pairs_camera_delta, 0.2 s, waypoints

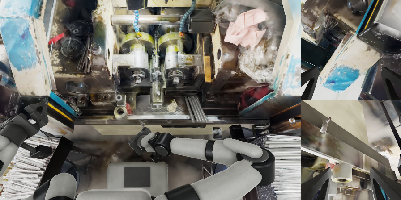R -57 169 950, -33 -3 94, -73 65 -23, 55. L -353 38 631, -2 -52 85, -84 46 27, 89. Camera 1080, 0 -33 -94

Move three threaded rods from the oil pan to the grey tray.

R: position x=+35 y=-10 z=+4 rotation rx=-0.5 ry=+2.3 rz=+3.8 grip=+1
